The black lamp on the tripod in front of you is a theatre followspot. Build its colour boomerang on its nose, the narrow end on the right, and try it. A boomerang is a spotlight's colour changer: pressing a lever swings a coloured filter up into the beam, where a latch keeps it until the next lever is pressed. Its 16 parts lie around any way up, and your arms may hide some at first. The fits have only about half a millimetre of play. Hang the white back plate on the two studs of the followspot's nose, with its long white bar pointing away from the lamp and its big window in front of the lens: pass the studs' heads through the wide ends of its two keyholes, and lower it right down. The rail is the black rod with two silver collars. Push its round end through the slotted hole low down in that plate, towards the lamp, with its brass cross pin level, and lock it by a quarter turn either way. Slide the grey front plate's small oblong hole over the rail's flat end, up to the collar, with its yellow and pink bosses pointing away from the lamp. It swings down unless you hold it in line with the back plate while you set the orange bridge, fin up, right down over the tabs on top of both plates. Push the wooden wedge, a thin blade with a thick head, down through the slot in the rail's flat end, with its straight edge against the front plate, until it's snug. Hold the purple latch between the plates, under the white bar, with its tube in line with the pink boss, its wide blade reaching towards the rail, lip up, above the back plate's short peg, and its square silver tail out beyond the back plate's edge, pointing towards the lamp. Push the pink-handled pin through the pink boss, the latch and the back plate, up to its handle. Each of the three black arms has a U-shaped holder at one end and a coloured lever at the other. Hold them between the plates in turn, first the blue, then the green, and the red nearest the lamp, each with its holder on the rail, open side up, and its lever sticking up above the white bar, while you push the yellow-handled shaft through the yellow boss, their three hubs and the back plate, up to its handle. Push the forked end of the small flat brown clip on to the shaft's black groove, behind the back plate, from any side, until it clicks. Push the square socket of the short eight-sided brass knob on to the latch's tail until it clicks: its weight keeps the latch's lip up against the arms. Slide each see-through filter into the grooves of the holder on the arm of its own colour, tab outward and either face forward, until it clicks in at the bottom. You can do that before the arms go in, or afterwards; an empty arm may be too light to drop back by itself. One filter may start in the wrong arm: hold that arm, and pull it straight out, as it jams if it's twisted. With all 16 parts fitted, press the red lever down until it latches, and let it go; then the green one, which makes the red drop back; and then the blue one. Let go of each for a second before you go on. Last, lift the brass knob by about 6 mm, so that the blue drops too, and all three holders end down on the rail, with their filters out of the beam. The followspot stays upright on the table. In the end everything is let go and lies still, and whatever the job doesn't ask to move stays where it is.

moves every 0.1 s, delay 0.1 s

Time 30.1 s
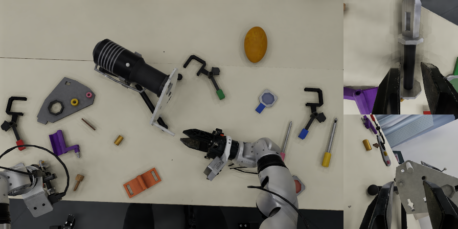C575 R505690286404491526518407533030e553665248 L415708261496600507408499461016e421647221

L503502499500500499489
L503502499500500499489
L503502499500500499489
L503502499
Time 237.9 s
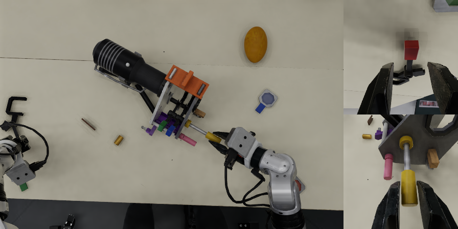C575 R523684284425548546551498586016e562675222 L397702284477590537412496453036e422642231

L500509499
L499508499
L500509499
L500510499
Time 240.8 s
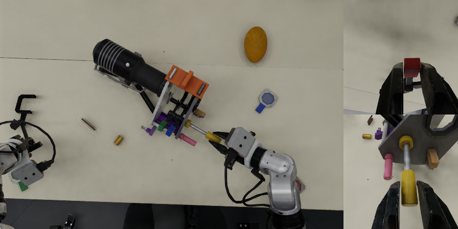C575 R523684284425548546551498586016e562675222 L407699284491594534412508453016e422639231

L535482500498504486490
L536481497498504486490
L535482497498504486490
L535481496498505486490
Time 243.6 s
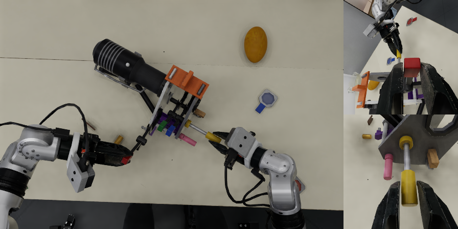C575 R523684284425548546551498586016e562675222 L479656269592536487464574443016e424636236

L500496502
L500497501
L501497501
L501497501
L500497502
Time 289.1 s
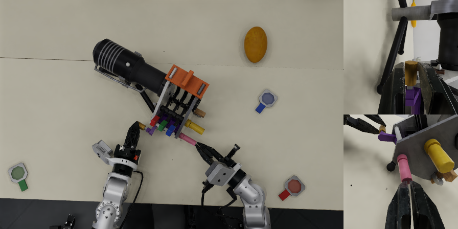C575 R514692282428516568556456570000e547681205 L477693295523521595511402519013e455683207

L506501498
L505501498
L503500499
hold
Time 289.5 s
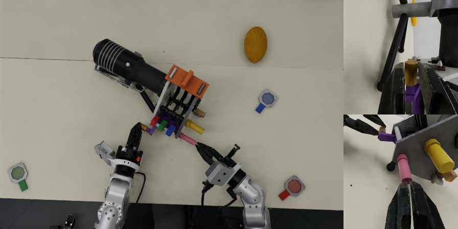C575 R514692282428516568556456570000e548681205 L478693295523521595511402519013e456683207

hold
L501500500
L500500500
R507500496 L500500500500500500523
R513500493 L501500500500500500523
R520498486501500503500 L499500501500499500519
R526496482501502505500 L497500501
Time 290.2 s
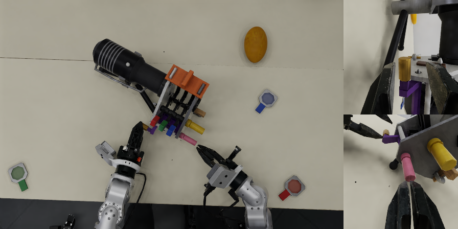C575 R516693279427516567555455571000e548680203 L479693294525521595511402518034e456683206

R524492473501502509500 L496496497
R521487468502502511500 L496491492
R518483465503502512500 L496487489
R513484476503502509500 L497490492
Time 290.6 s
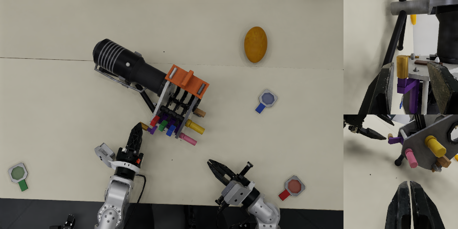C575 R522691269427509567560461570000e550677195 L478692293524521595511402519035e456682205

R514479479504503509539 L497490493
R517475478505505511539 L496490491
R521471473505506513529 L496487488e503497488
R515478482505505509509 L497490492e504498491
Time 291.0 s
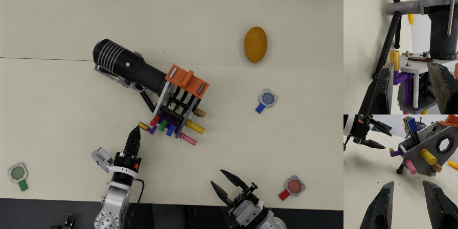C575 R526685260428498570566466567034e550673187 L478688289523521595511402519035e455681202

R517475486505506509500 L495489499504500505500
R520471487505508511500 L493489504508501511500
R522470486505509512500 L492489505509500512500
R525468490506511513500 L493488506510501514500
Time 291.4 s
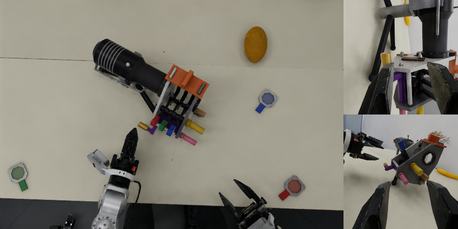C575 R530676254434485574574471560038e549669181 L476684289523517596517402513035e455681200

R528466492505513514500 L492489507511501516500
R523474494504511511500 L493493506508501514500
R524475498503512512500 L494492507509501514500
R528474500503514514500 L495490508510502516500
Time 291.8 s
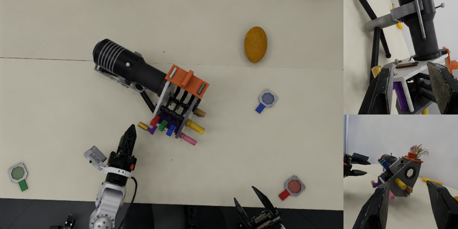C575 R537666251446471579584479549038e547665177 L475681291523509597532405501035e452681202

R532473502501517517500 L495488508513503519500
R533476504500517518500 L495487508513503520500
R532482507498516519500 L496487508514504520464
R532487509497516519500 L497486508514504520464
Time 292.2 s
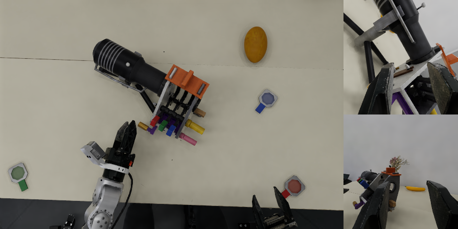C575 R545659252465460585593493535038e545663175 L474677293526500597548413487035e450680205

R530494511495515519500 L498487507514504520477
R528498512493515518500 L498486507514504519500
R525504514491514518500 L499486507514504519500
R522508515489513518500 L500486506514504519500
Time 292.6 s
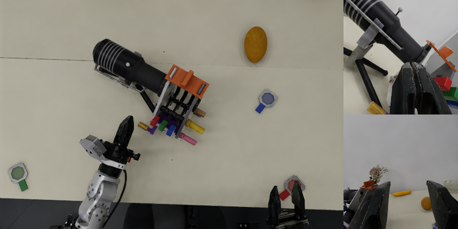C575 R555655256490457590597516518038e544663174 L475672295534490593564430469000e446680208

R518514516487512517500 L500486505514504520500
R515519515485511516500 L501486505514505520500
R511525514483511514500 L502487505514505519500
R509529513481511513500 L503487505514505519500
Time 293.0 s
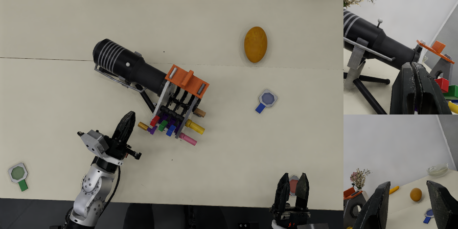C575 R563660262514471595592539498038e544664176 L477667297545483587575454452000e442678213

R507532511480511510500 L503488504514506519500
R505534509479510507500 L504489503514506520500
R505535504478510504500 L504490503513506519500
R505536501477511502500 L504490503513506519500
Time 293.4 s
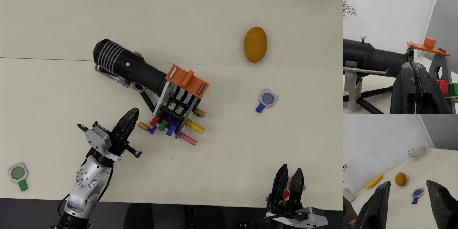C575 R565670266529495596584550477038e543667177 L480664297557480580577480440000e439676217

R506535497477511499500 L504490503513506519500
R507534494477511497500 L504490503514506520500
R509533490477511496500 L503491502514506520500
R510531487477512495500 L503492502513505520500
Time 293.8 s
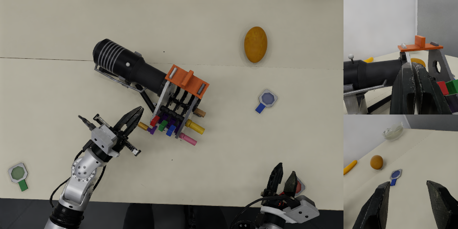C575 R567681266539517590579545458038e543668179 L483662297567482572573503432000e436674221

R511529483478512494500e504501502 L503492502513505519500
R512528481478512493500e504501502 L503492502513506519500
R513526478479512492500 L502493503513506520500
R515526476479513491500 L501494503513505520500
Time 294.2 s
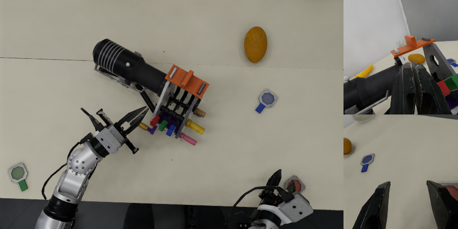C575 R570692261553538576572527436038e543670181 L486660297578489562561532428000e434670226

R515525473479512491500 L500494503513505519500
R514522474481511492500 L499494503512504517500
R511518477485509493500 L498494503510503513500
R508511485491505495500 L498495503510503514500
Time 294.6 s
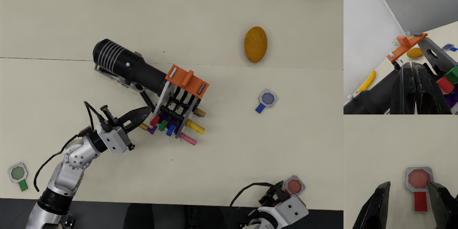C575 R573699253565549559564507423038e542671181 L488660296584498554547554430000e432667230

R505505492495502497500 L498494504511504517500
R504501495497501498500 L498494504513504520500
R504501495497501498500 L498494504513504520500
R504500496 L497495504513504520500
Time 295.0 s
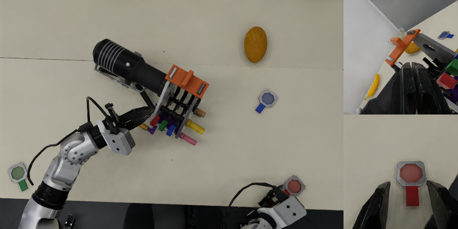C575 R574701251567550555562503422038e541671182 L489660296587509549529570434000e430663233

R503500496 L497494504513504520500
R503500497 L496495504513504520500
R502499498e506498499 L496495505513504520500
R502499499e506498499 L496494505514504520500
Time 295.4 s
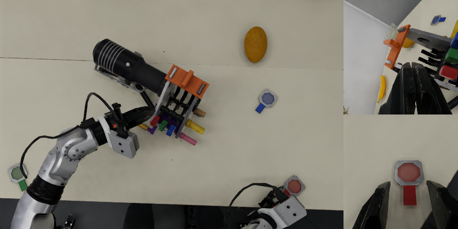C575 R574701251568550554562501421038e542671181 L490660296586523545506583444000e429659236

L495494505514504519500
R498502499 L494494505514503519500
R499501499 L495493505514504519500
R499501500 L495493505514504520500
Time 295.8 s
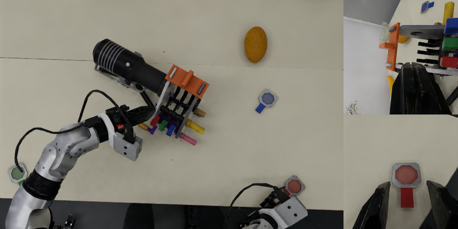C575 R575701250569550553561500421038e543671181 L490661296583536543483589457000e429655239

L495493505514504520500
L495493505514504520500
L495493505515504519500
L495493505515504519500
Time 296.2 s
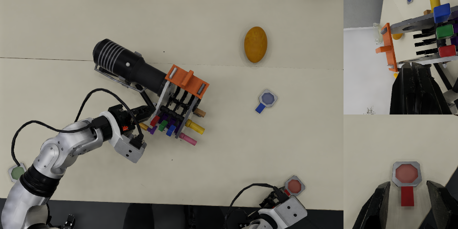C575 R574701250568550553562500421038e543671181 L490661296576549544459587473000e428651241

L495493505515504519500
L495492505515504518500
L495493504515505518500
Re506498500 L496493504515505518500
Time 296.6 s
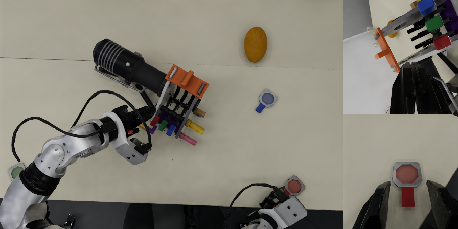C575 R574701250568550553562500421038e543671181 L490661295567557547439579491000e429648243

Re506498500 L497492504515505519500
L497493504515506518500
L497494503515506518500
L497495503515507518500
